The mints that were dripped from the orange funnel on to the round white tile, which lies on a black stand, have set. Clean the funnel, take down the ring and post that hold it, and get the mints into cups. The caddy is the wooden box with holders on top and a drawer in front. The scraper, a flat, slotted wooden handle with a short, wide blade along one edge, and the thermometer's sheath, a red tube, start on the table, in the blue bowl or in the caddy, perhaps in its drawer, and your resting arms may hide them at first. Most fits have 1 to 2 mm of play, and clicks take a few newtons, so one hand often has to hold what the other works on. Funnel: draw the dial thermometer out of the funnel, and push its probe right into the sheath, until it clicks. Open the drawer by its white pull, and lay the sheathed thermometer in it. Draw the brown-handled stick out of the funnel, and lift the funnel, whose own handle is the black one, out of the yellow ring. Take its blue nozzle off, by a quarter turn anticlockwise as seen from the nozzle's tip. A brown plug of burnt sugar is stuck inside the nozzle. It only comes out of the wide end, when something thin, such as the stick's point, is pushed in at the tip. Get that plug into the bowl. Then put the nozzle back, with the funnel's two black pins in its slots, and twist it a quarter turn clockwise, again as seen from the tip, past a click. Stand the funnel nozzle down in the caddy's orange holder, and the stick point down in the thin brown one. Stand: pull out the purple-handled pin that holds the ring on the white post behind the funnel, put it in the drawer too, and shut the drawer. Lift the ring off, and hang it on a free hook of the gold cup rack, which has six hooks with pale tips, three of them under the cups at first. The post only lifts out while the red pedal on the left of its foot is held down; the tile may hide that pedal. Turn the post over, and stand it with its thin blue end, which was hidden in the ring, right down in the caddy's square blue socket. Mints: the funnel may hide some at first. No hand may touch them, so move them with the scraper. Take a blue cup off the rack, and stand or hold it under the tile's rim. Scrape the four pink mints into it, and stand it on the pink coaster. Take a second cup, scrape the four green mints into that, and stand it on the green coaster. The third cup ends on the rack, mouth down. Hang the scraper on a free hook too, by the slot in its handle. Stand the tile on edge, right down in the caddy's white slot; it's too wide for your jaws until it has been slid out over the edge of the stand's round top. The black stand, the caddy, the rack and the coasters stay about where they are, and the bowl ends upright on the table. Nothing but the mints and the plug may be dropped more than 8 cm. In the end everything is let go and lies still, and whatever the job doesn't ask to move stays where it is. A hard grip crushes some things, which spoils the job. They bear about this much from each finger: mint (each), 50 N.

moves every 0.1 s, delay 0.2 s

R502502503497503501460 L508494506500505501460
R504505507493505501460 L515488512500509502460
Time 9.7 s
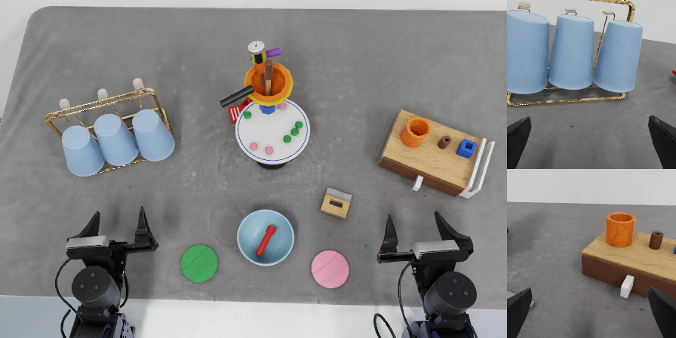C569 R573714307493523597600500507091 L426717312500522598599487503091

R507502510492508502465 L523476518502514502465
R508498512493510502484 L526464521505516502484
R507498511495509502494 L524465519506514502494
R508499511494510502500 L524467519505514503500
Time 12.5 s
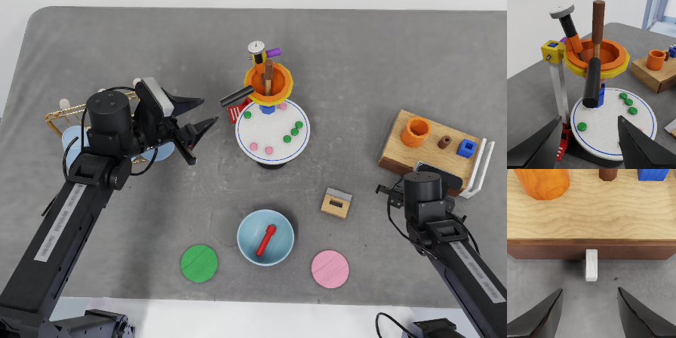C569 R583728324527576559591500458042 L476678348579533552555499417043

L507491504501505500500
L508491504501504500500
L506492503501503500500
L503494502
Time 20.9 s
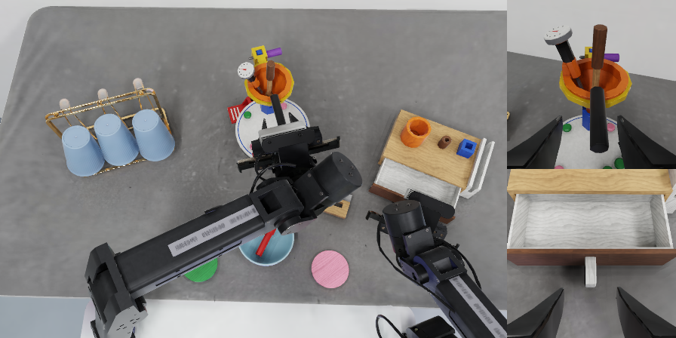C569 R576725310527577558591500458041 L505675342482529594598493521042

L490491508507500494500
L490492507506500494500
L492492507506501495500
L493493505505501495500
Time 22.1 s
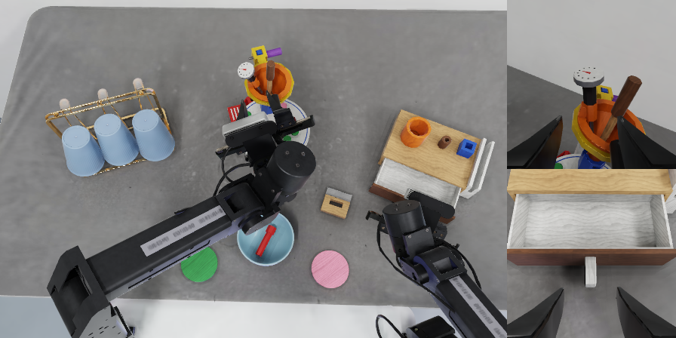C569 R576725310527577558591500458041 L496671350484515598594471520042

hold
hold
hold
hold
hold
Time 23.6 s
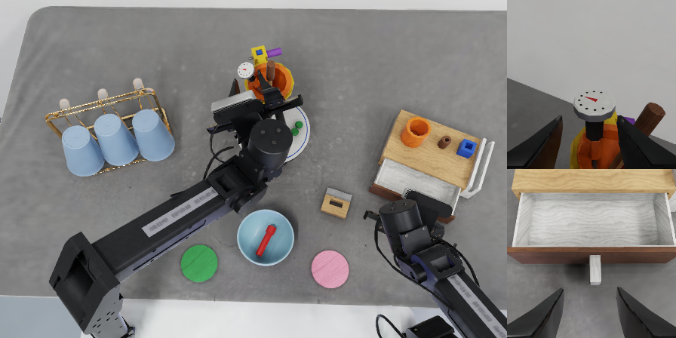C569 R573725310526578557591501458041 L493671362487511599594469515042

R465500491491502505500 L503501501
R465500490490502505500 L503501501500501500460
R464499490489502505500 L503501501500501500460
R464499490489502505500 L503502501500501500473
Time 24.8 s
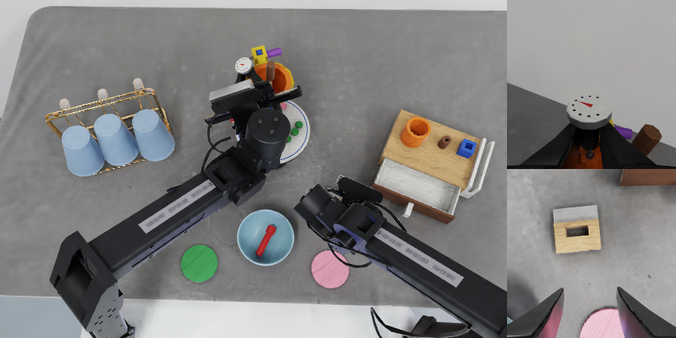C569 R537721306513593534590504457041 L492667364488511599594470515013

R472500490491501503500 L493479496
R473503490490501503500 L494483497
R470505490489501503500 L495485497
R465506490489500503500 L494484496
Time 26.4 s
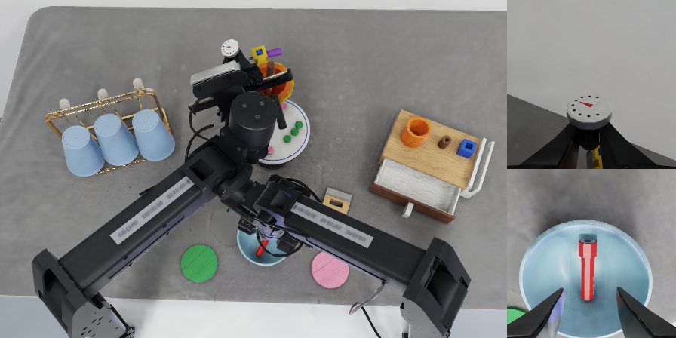C569 R502724301497600507589506456041 L488654362488511599594469514013

R495506497497500499500
R499505496
R501505496
R501504497
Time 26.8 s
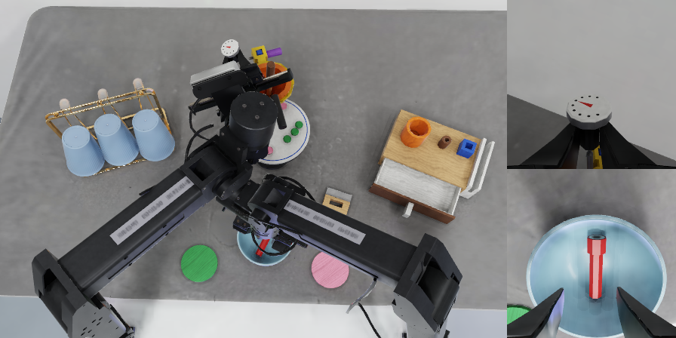C569 R499725301496600505589506455041 L488653362488511599594469514013

R502504497
R502504497
R501504497
R501503497
R501502498
R501501499
hold
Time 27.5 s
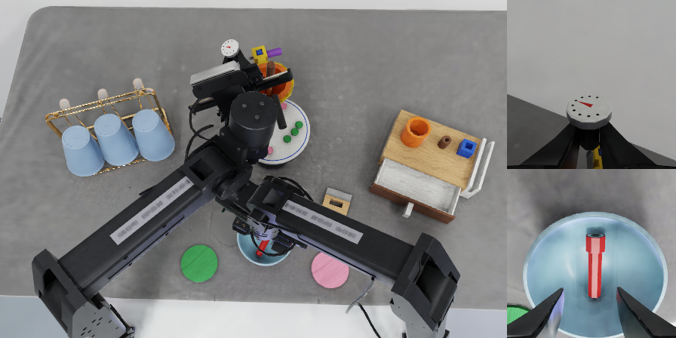C569 R499726300497600504589505455041 L488653362488511599594469514013

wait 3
R500511499501501498500
R500521498501501495500
R500528500502501495500
R500529503503501497500
R500523504
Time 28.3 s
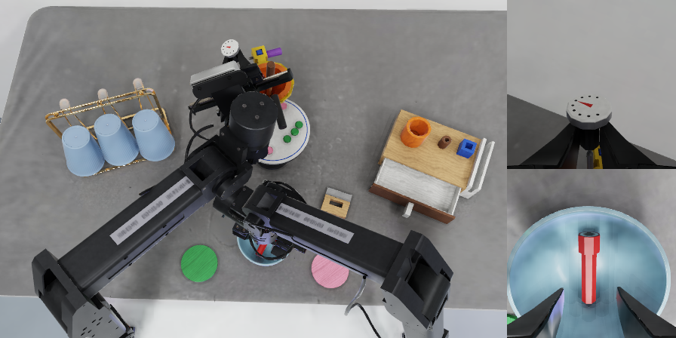C569 R500732298501600503589500455041 L488653362488511599594469514013

R500517505
R499508504
R500503504
R500501503501500500460
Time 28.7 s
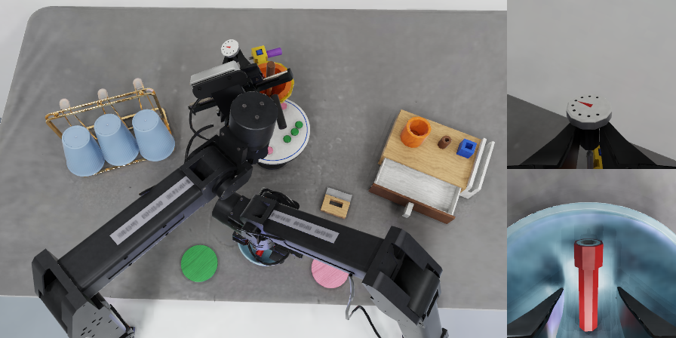C569 R500740298503600504589499454041 L488653362488511599594469514013

R501501503501500500460
R501500503501500500474
R501500503501500500487
R501500502501500500487
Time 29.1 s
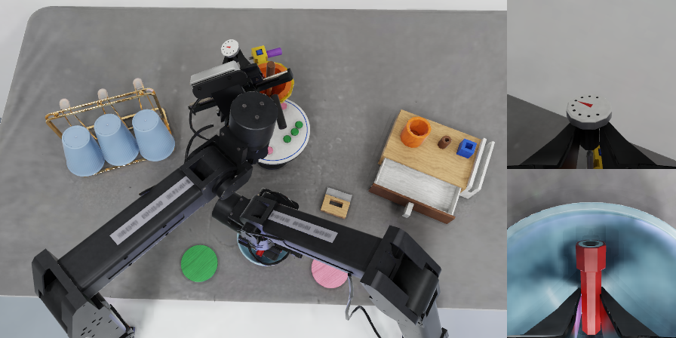C569 R499740299503600504589500454013 L488653362488511599594469514013

R501500502501500500487
R502491502
R502481501
R501468500
R500460499
R501466497
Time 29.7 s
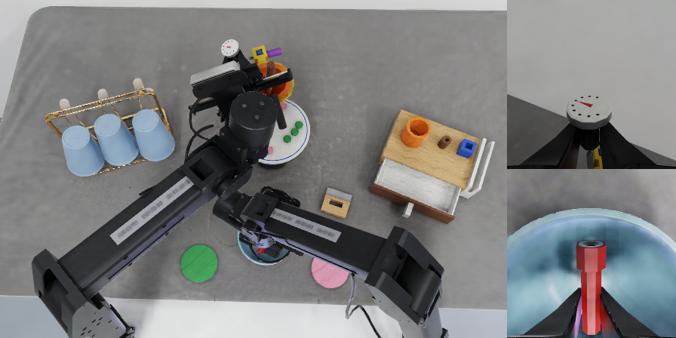C569 R500737300503600505589500454013 L488653362488511599594469514013

R502474496
R501486496
R500492497
R500496497
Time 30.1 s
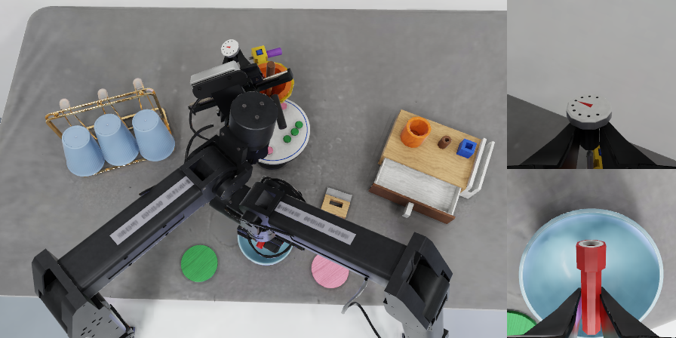C569 R500726300503600506589500454013 L488653362488511599594469514013

R499497498
R499497498
R499497498
R499497498
R499498499
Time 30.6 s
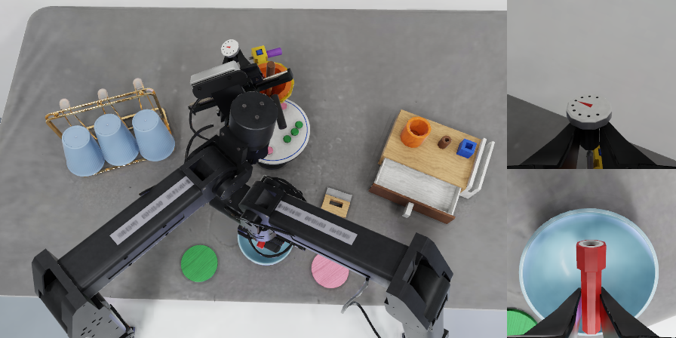C569 R500725300503600505589500454013 L488653362488511599594469514013

hold
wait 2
R501496500501496502490 L503504496498503498490
R504493501503492504490 L505508492495506496490
R506489502506487507490 L509513486492510493490
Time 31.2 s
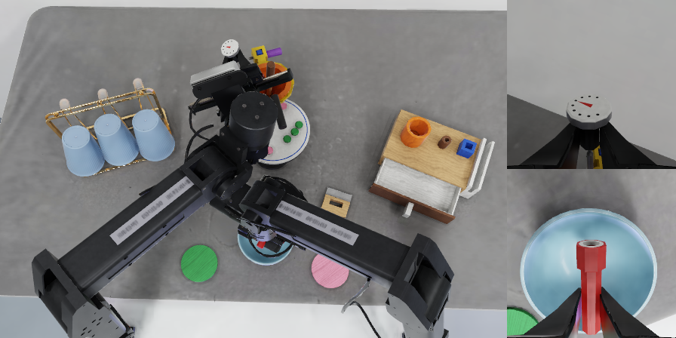C569 R500724300503600506589500454013 L488653362489511599594469514013

R507488503507484509490 L512518482489513492490
R507486506508482509490 L514519480488514491490
R507486506509481510490 L515517480488514490490
R506486505509480510490 L515515480488514490490
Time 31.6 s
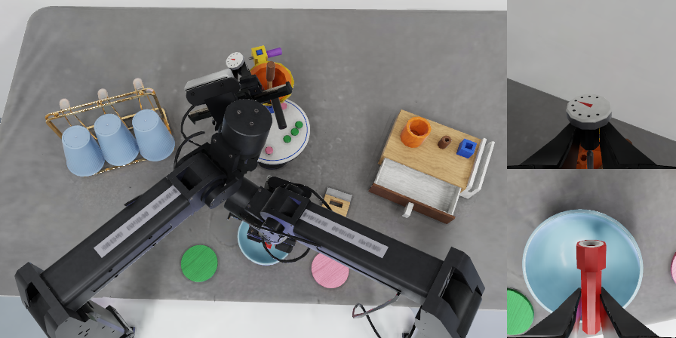C569 R503719299493599512595510470013 L491657356503521598592462505014

R505485505509480510490 L514514480488515490490
R504485505508481510490 L511511483489512491490
R504486504507482509490 L509509486491509493490
R502489504506485508490 L508508488492508494490
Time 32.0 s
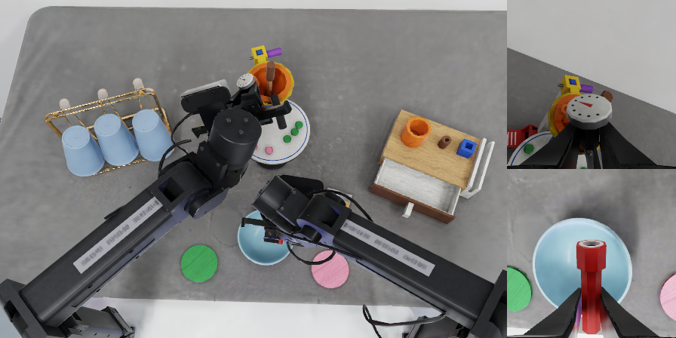C569 R507713300478596519597523494013 L496661348524534591587451495014

R501491503505488507490 L508507488493508494490
R502489503506486508490 L509511484491511493490
R503486503508484509490 L512515481489513491490
R504484504509482510490 L513519479488514490490
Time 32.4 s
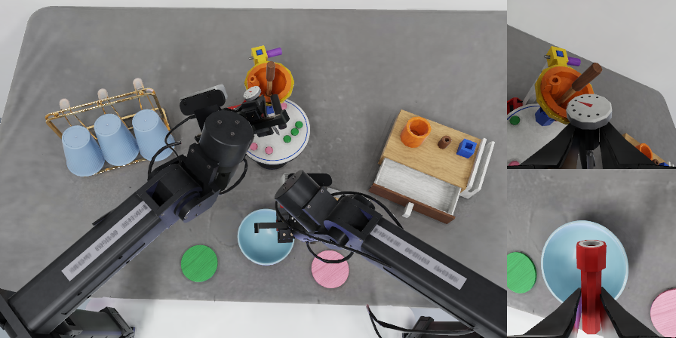C569 R510709300467592520594531513013 L499663343537541584582444491014

R504483504509480511490 L514522479488514490490
R503484503508481510490 L513523482490513491490
R501486502507484509490 L511520486492510492490
R500488502506487508490 L509515489494508493490
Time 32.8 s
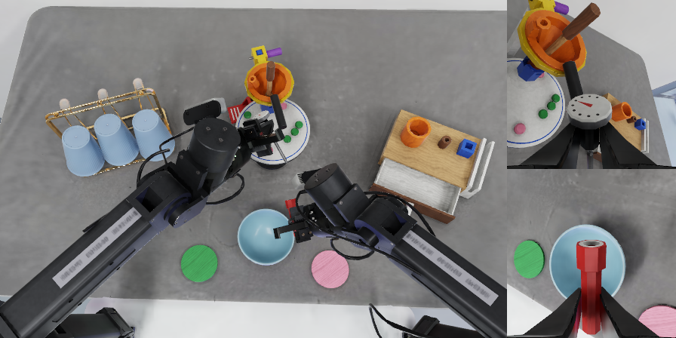C569 R513703301453586521586539534013 L503671334555548568573433487014

R499491502505490506490 L506509493496505494490
R500491502505490506490 L504507495497504495490
R500491502505490506490 L504507496498503496490
R500490502505491506490 L503507496498503497490
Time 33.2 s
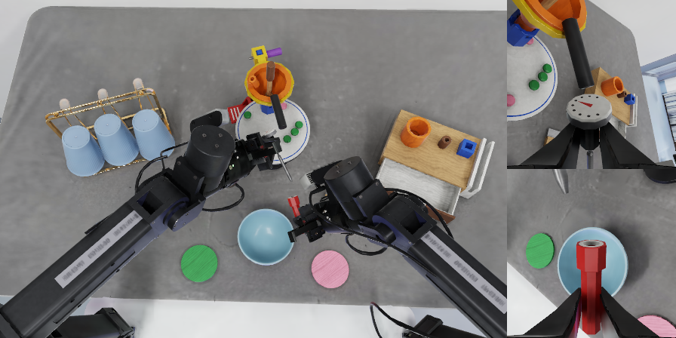C569 R515700301445581518577542548013 L506677330565549558567427486014

R500491501504492506490 L503505497499503497490
R500492500504493505490 L502504498499502498490
R500493500504492505490 L502502499
R500492500504491506490
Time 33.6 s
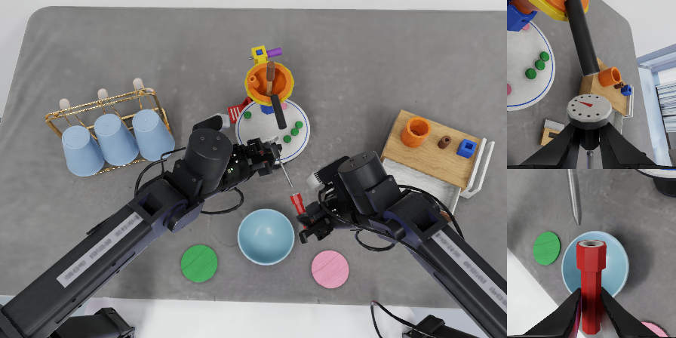C569 R516697302439578517570543557013 L507680328569549554564425486014

R500493500503492505490
R498495500502495504490
R497496500501497503490
R497496501501498503490
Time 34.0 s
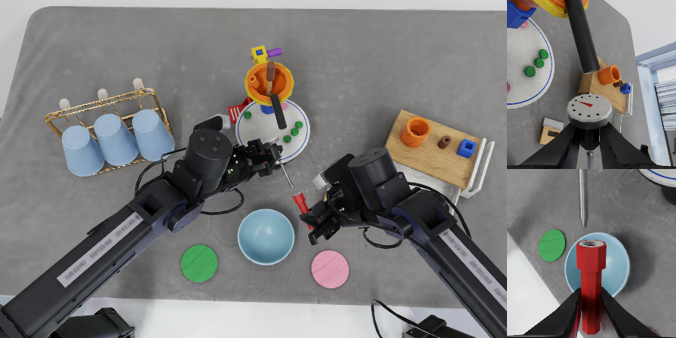C569 R518696302435575514564543563013 L507680328569549553564425486014

R497496501501499502490
R496496501
R497497501
R498498501
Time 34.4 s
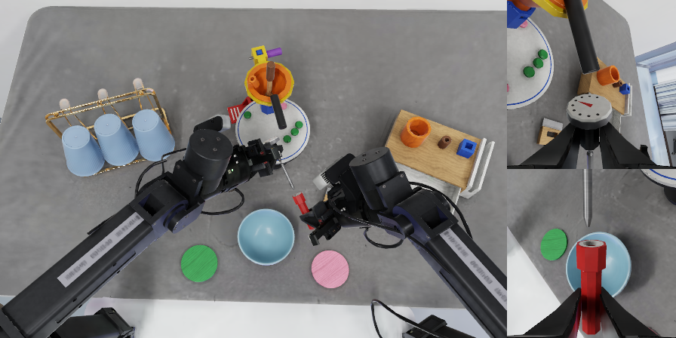C569 R517695301435575514563544564013 L507680328569548554564424486014

R498499501
hold
hold
hold
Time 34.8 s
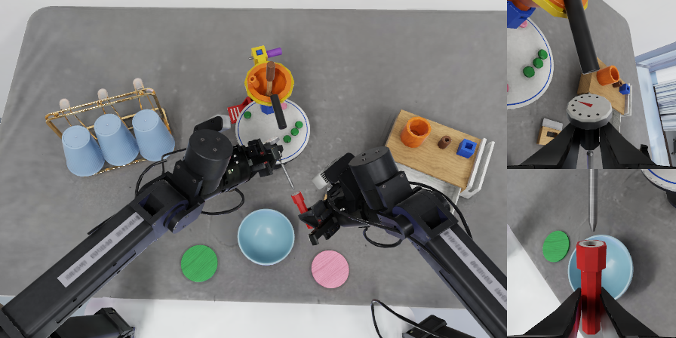C569 R517695302434574514562544565014 L507680328569548554564424486014

hold
L502502497
L504504493501501501490
L505504492
L505504492
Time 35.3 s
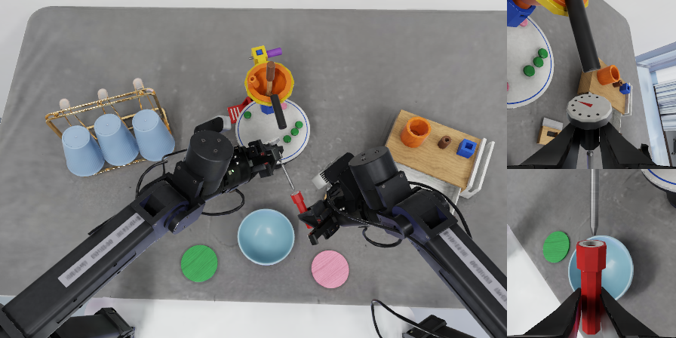C569 R517695302434574514562544564014 L508681327569548553564424486014

L506506490
L507509487
L508512485
R499498500 L510513482
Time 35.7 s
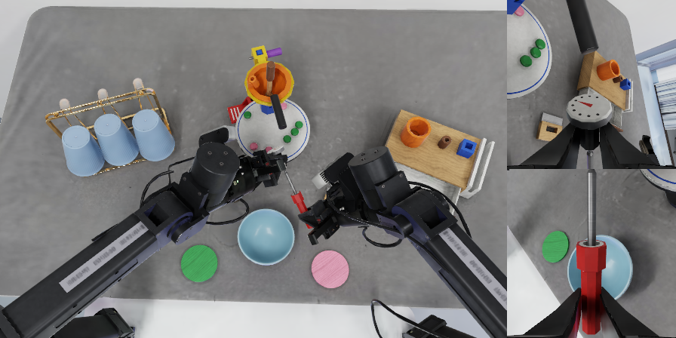C569 R517695302434574514563544564014 L509683324569548555564425485014

R499498500 L509513483
L506510488
L504507493
L503506494
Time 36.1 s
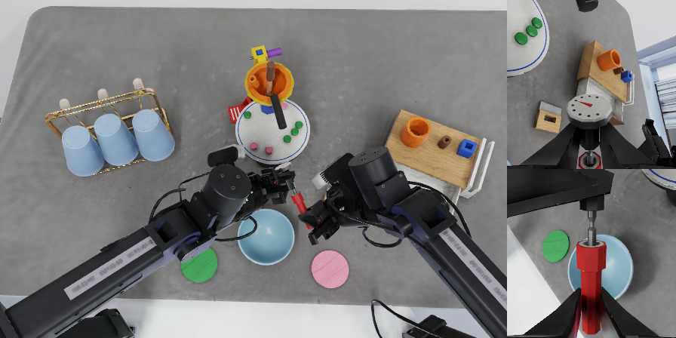C569 R517695302434574514563544564014 L513687318569548554564425484014

L503506493
L502506495
L502506495
L502506495
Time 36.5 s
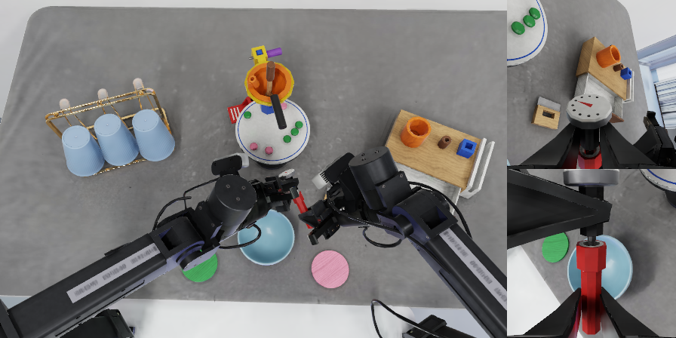C569 R517695302434574514563544564014 L514688315569547554564425484014

L502505496
L501505496
L501504497
L500502500
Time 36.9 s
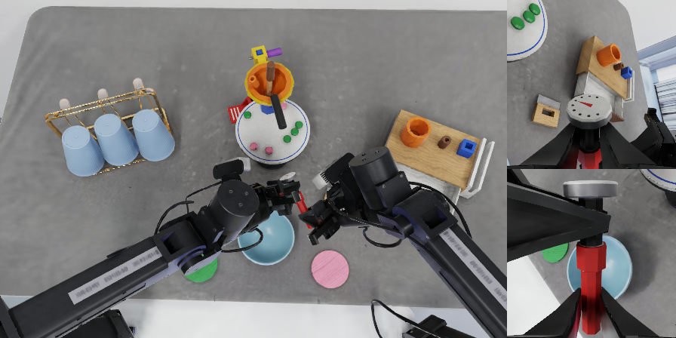C569 R517695302434574514563544564014 L515689314569547555564425485014

L498501502
L499501501
hold
L500502499
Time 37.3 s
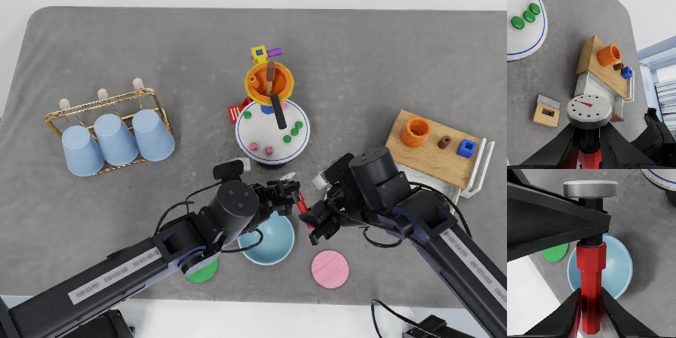C569 R517695302434574514563544564014 L515689314569547555564425485014

L500502499
L501502499
L500502500
hold
hold
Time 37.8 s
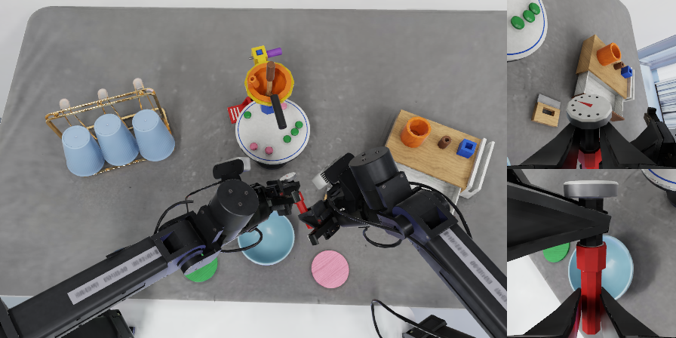C569 R517695301434574514562544564014 L515689314569548555564425484014

hold
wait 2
L500501500499500500530
L500501500499500500530
L500500500500499500522
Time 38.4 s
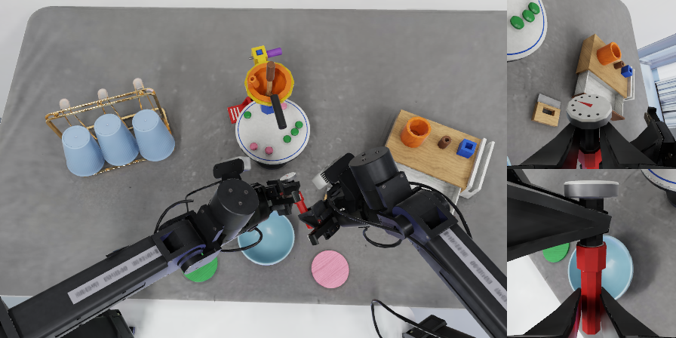C569 R517695301434574514562544564014 L515689314569548554564425484017

L500497501
R501501501 L500497501
L500497501
L500498500
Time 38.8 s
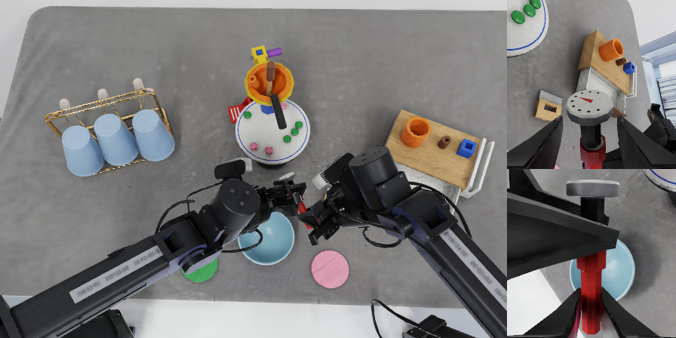C569 R516695301433573514562545565014 L515690314569549553565425485042

R501502501 L494494495
L488490490
L484490487
L485494488
